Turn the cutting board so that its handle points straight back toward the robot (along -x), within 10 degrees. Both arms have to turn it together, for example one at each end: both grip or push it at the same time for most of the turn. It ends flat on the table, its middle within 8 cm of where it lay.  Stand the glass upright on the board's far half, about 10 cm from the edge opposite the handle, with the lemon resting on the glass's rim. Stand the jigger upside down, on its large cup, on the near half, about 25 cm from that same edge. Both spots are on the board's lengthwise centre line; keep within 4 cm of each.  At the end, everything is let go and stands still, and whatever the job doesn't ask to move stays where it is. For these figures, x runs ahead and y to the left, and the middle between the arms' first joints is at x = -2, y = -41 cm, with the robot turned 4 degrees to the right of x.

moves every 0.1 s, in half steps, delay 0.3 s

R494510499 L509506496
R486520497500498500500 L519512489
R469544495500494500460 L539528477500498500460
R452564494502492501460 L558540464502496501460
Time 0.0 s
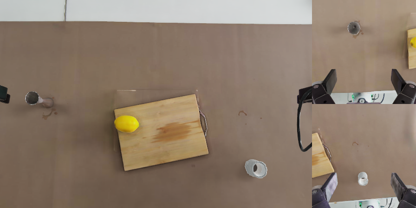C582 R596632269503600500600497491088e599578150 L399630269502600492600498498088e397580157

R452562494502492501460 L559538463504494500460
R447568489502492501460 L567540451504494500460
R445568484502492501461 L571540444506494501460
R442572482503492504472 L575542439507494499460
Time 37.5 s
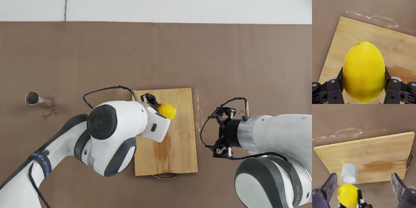C582 R540677251463593504488500401088e597576141 L504688267539591513533500406060e410588172

R524490492 L512530520
R523492494 L512532520
R523492494 L512534520
R520492496 L511532519
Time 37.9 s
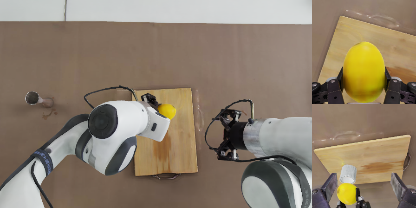C582 R543676249462593504488500401088e599576138 L505690267539591513533500406060e411588173

R516494499 L511530519
R513494500 L511526519
R511496501 L511524519
R511496501 L511522519
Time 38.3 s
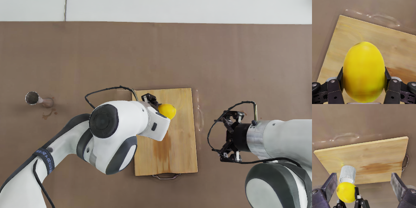C582 R544676248462593504488500401088e599576137 L505691267539591513533500406060e411589174

R511496501 L511522519
R510494503 L512520517
R505496503 L511514514
R501496503 L508506511
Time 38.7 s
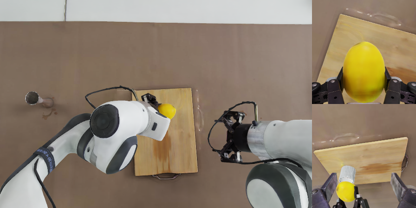C582 R545676248462593504488500401088e599576136 L505692268538591514533500406060e411589174

L503506504
R497500501 L498504499
L496502496
L494500495
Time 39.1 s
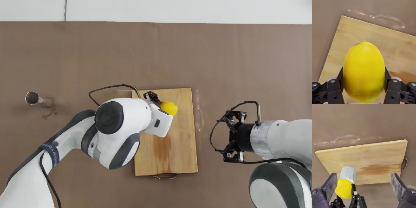C582 R546675248463593504490501401088e599576136 L507694270538591514534500406060e412591177

L494500495
L494500495
L494500495
L494500495
L494500495
L494500495
L494500495501500503529
L494500495501500503529
L494500495499500502529
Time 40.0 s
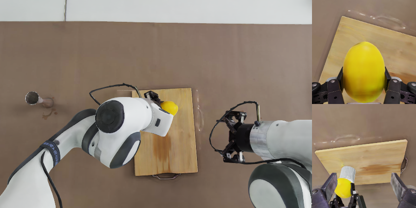C582 R546675248463593504490501401088e599576136 L507694270539591514534499406060e412592178

L496496496500500500521
L500490500501500498508
L502488501
L502488501
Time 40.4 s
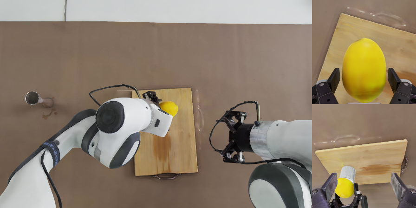C582 R546675248463593504490501401088e599576136 L506696270538592513534499406084e412592178

L502490501
L502492501
L501496498
hold
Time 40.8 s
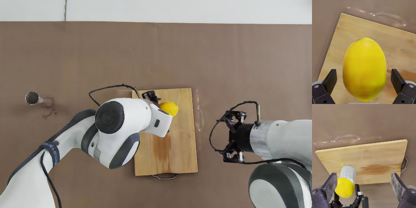C582 R546675248463593504490501401088e599576136 L506695270538592513534500406088e412591177

hold
hold
hold
L499494497
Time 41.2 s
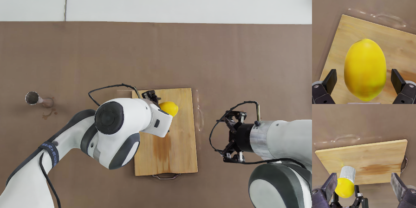C582 R546675248463593504490501401088e599576136 L506694270538592514534500406088e412591177

L496488498
L487466495
L478446491
L454424488500504504500
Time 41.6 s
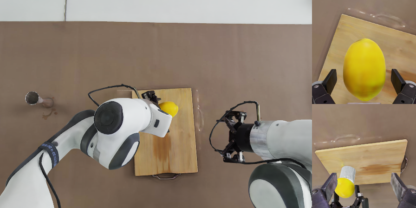C582 R546675248463593504490501401088e599576136 L506694270538591514535499406088e411591176

L434412485499504506500
L414426488500506509500
L403446493500506509500
L406468495499506511500
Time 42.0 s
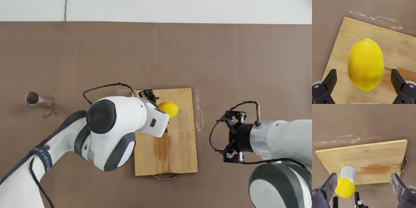C582 R546675248463593504490501401088e599576136 L503687269539591513534499406088e410588173

L408486501499506511500
L409496503499508511500
L405500506497508510500
L426500505498506508500
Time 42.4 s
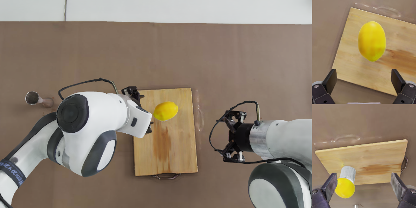C582 R546675248463593504490501401088e599576136 L490678269535593512532500405088e407584164

L422498508497506510500
L420496507497508510500
L409496508499510511500
L422494508500508509500
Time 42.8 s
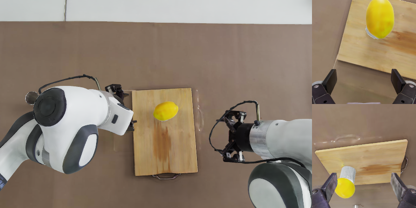C582 R546675248463593504490501401088e599576136 L477679270531594510529501404088e405582161

L418496508499506511500
L416496507499508511500
L407496507498508513500
L420496507498508513500
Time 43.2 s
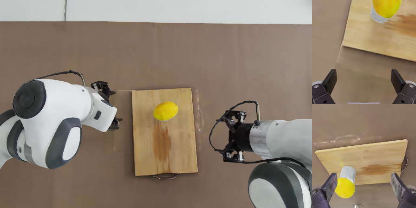C582 R546675248463593504490501401088e599576136 L465679272528596508526501404088e403582160

L415496509500508513500
L411496509499508515500
L398498511500510518500
L414498510499508515500
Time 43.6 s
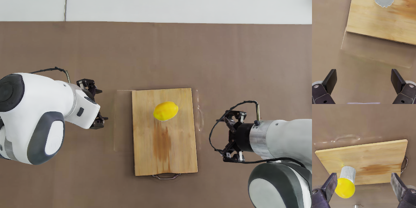C582 R546675248463593504490501401088e599576136 L454678273526596506524500403088e402581159

L411496511499508515500
L409496512499510515500
L398496516500510518500
L414494515499508515500
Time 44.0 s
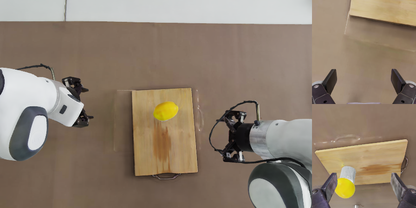C582 R546675248463593504490501401088e599576136 L442678274522598505521500402088e401581158

L411494516499508515500
L409492517499510515500
L399492518498510517500
L415492518499508515500
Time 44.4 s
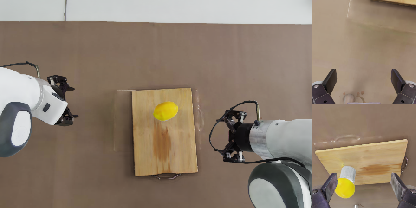C582 R546675248463593504490501401088e599576136 L430679275517598504518500402088e399581158

L412492518497508514500
L409494521496510516500
L399496523495510518500
L415498522497510514500
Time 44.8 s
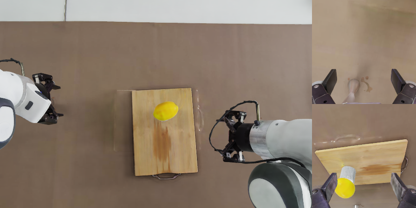C582 R546675248463593504490501401088e599576136 L418678276513599503516501401088e398581158

L420504525497508514500
L427510526498508513500
L428514527495508513500
L435514528496508512500
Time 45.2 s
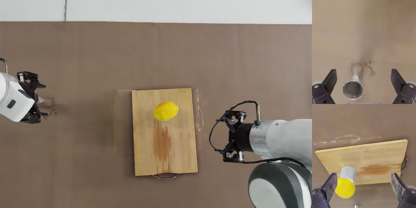C582 R546675248463593504490501401088e599576136 L406677276508600502512501401088e396581158

L445514528495506509500
L454518528495506509500
L460520527495506509500
L463520524495506509500
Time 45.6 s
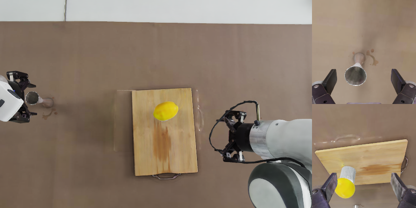C582 R546675248463593504490501401088e599576136 L398678277505600502510501401088e395581159

L465520525496506507500
L465518525498504508500
L470516525498504508500
L473518527498504508500
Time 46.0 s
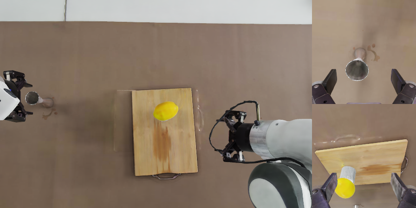C582 R546675248463593504490501401088e599576136 L394679277503600501509501400088e394581160

L478520527499504506500
L480518526499504506500
L482516527499504506500
L481514529501504507500
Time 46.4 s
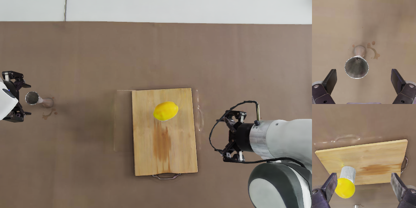C582 R546675248463593504490501401088e599576136 L393680277503600500509500400088e394582161

L481512529501504507500
L481512529501504507500
L482512527501504507500
L486510524
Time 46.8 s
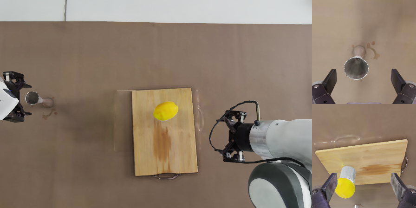C582 R546675248463593504490501401088e599576136 L392681277503600500509499400088e393582162

L493508519
L498504513
L502500505
L504496500
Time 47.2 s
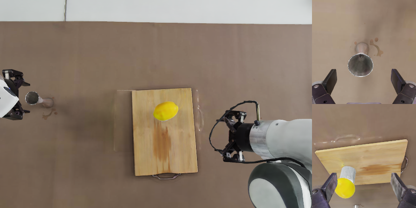C582 R546675248463593504490501401088e599576136 L390682279500600500507500400088e393583163

L503494495
L501494494
L499496493
L499496493
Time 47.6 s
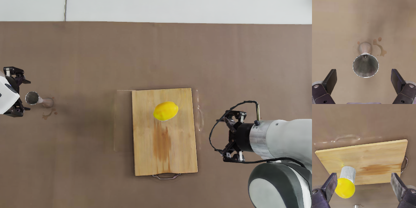C582 R546675248463593504490501401088e599576136 L390683281500600500506500400088e392583165

L499496493
L500496491
L500496491
L500496491
L500504491
L500512491
L500530491
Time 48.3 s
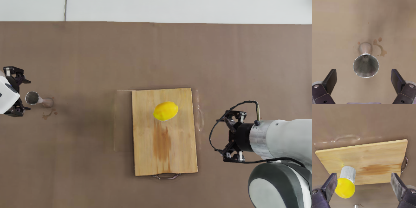C582 R546675248463593504490501401088e599576136 L390683281500600500507500400088e392583165

L501546494
L501556498
L502562501
L502554505
